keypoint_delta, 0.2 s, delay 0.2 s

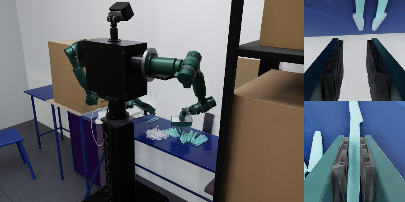R 214 897 1872, 2 72 69, 100 0 -3, 10. L 9 848 2029, 53 67 52, -70 0 71, 19. Camera 920, 0 34 94, 100 0 0

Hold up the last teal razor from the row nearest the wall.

R500500500504499500495499500 L504496500502501497496501504
